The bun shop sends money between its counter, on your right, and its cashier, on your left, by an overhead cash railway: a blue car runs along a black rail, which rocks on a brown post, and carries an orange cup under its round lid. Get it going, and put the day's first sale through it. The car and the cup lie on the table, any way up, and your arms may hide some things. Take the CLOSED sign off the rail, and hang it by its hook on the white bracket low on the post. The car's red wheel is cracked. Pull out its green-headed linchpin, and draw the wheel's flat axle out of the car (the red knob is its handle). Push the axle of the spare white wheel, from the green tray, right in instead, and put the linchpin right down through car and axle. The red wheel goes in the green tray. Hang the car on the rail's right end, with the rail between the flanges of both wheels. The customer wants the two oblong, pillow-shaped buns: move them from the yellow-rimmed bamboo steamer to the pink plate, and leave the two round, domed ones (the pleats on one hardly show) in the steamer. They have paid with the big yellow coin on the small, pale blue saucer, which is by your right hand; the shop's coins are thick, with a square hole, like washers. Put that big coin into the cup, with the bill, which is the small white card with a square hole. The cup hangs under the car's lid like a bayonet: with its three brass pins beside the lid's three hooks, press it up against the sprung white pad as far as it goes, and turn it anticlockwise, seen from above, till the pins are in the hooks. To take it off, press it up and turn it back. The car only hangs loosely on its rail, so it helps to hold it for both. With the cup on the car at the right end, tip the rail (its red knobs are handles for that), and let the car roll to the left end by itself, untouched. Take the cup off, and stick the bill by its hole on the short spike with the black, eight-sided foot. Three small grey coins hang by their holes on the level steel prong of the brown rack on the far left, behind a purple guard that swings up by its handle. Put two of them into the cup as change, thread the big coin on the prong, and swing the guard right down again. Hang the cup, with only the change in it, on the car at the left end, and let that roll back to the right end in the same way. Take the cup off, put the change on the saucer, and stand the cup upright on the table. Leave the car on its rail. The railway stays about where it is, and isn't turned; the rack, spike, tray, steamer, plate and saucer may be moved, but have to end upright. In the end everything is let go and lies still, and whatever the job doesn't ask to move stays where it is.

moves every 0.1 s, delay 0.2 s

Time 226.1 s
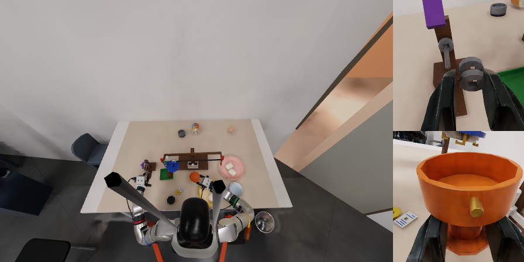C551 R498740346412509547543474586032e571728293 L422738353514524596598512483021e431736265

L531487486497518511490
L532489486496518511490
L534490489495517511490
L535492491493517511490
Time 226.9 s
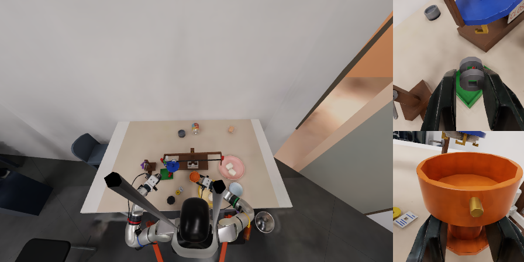C551 R498740346412509547543474586032e571728293 L448729345546543578571535439021e422723266

L538498496491516510490
L536499496490515510490
L536500495490515511490e500473533
L536502495489515511490e504474535
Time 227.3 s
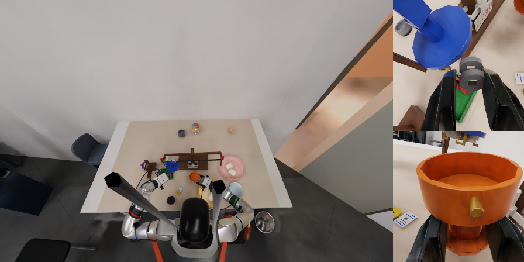C551 R498740346412509547543474586032e571728293 L463726344554556563549540423021e420713276

L535503496489515511490
L533506495488514512490
L533509495486514512490
L533508497487514513490
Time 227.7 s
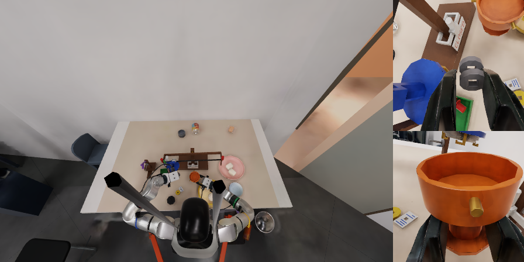C551 R498740346412509547543474586032e571728293 L478721342557567547524542412021e423704290

L517508501491507509490
L514507502492505508490
L516501503494506507490
L521495504496508507490
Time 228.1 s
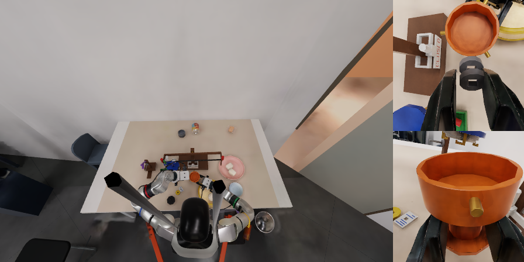C551 R498740346412509547543474586032e571728293 L487724340553579530505533406021e430699303

L511499504496503505490
L509499504497502504490
L510497504498503503490
L513495504498504502490
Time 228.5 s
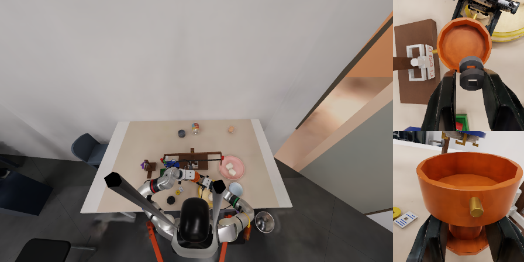C551 R498740346412509547543474586032e571728293 L493723339549585522493529404021e436696309

L510495505498503502490
L510495504499503501490
L509495505500502501490
L510494504500502501490
